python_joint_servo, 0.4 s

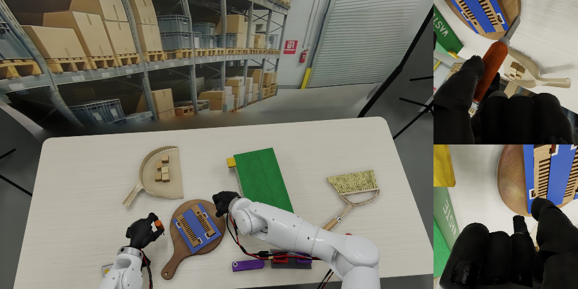R joints -34 -63 6 -87 -3 35 14, 477 35 109, -14 69 -71, -94 13 31, 23, tips 14 -121 202, 16 -154 195, -3 -123 128, 10 -123 116, 29 -121 107. L joints 117 -40 -87 -117 18 14 0, 418 245 166, 35 -76 -54, 88 47 -10, 19, tips 2 130 218, -2 156 201, -14 122 126, 0 125 114, 14 123 106. Camera 61 51 1369, 49 -2 -87, -7 -100 -1
right.servo_j([-0.592, -1.102, 0.106, -1.514, -0.056, 0.603, 0.243])
right.gripper.move(0.023)
right.move_thumb(0.014, -0.121, 0.202)
right.move_index(0.016, -0.154, 0.195)
right.move_middle(-0.003, -0.123, 0.128)
right.move_ring(0.010, -0.123, 0.116)
right.move_little(0.029, -0.121, 0.107)
left.servo_j([2.041, -0.698, -1.521, -2.043, 0.312, 0.243, 0.006])
left.gripper.move(0.019)
left.move_thumb(0.002, 0.130, 0.218)
left.move_index(-0.002, 0.156, 0.201)
left.move_middle(-0.014, 0.122, 0.126)
left.move_ring(0.000, 0.125, 0.114)
left.move_little(0.014, 0.123, 0.106)

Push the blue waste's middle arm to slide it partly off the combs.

right.servo_j([-0.620, -1.232, 0.117, -1.366, -0.047, 0.568, 0.203])
right.gripper.move(0.022)
left.servo_j([2.319, -0.640, -1.794, -2.036, 0.238, 0.020, 0.028])
left.gripper.move(0.000)
